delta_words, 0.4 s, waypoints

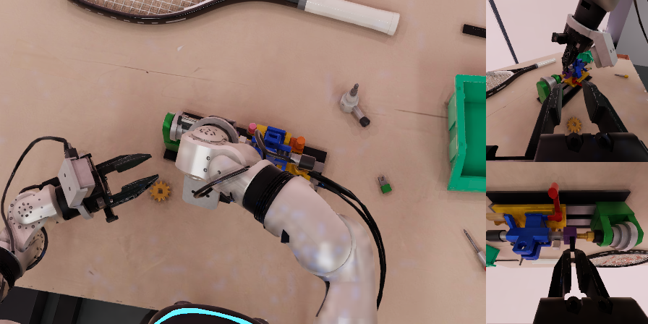R -23 831 284, 15 88 45, -96 2 29, 6. L -135 819 226, 92 -3 39, 39 -2 -92, 29. Camera 936, 0 96 28, 100 0 0

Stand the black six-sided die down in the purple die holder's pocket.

R down 1 near 1 tipaway 0 close 6 L right 0 tipaway 0 open 1
